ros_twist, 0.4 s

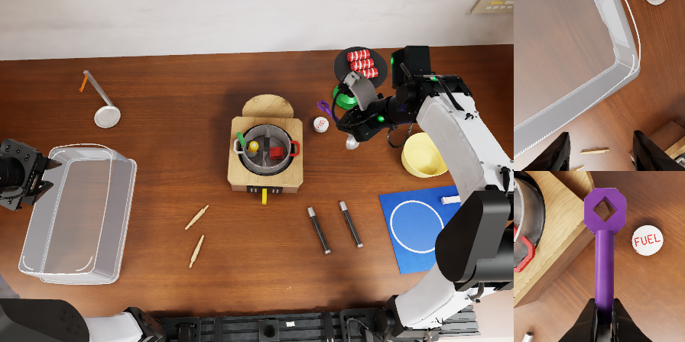R 425 -184 147, 28 47 -84, 61 -76 -22, 11. L 301 404 230, 37 -12 -92, 81 -44 38, 40. Camera 67 26 796, 36 -1 -93, -4 -100 0

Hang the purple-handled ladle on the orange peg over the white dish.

right_twist: {linear: {x: -0.007, y: 0.116, z: 0.083}, angular: {x: 0.34, y: -0.12, z: 0.30}}
right_gripper: {position: 0.000}
left_twist: {linear: {x: 0.021, y: -0.058, z: 0.037}, angular: {x: -0.03, y: -0.31, z: -0.32}}
left_gripper: {position: 0.032}
